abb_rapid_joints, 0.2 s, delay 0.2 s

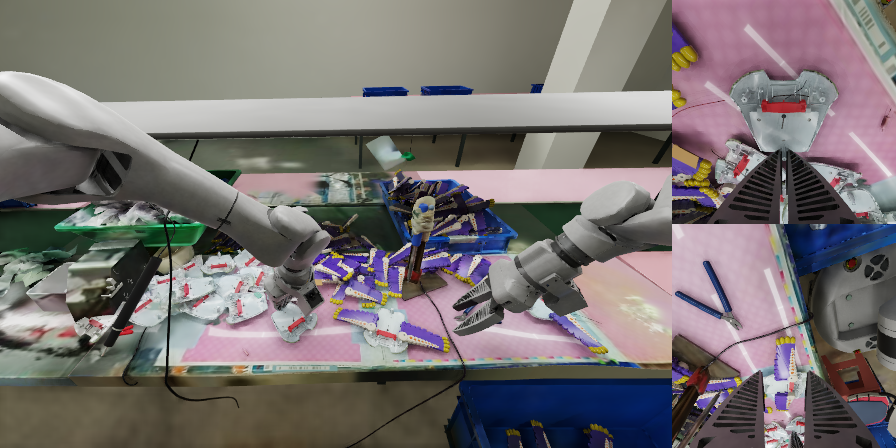R joints 108 -88 -175 -121 -137 32 -43, 424 -243 117, 18 45 -87, -94 34 -1, 57. L joints -55 25 135 -110 -1 41 -57, 543 180 36, 31 29 -90, -69 73 0, 5. Base. Camera 41 25 618, 84 0 -54, -1 -100 -2
T_ROB_R: MoveAbsJ [107.8,-88.4,-175.4,-121.3,-137.2,32.2,-43.1], vmax, fine, tool0;
T_ROB_R: g_MoveTo 56.6;
T_ROB_L: MoveAbsJ [-55.2,24.8,134.9,-110.2,-0.6,40.7,-57.0], vmax, fine, tool0;
T_ROB_L: g_MoveTo 5.5;
Set_base [0.0,0.0,0.0];

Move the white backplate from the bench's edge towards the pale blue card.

T_ROB_R: g_MoveTo 57.8;
T_ROB_L: MoveAbsJ [-55.4,25.1,135.0,-110.5,-0.6,40.7,-56.7], vmax, fine, tool0;
T_ROB_L: g_MoveTo 29.9;
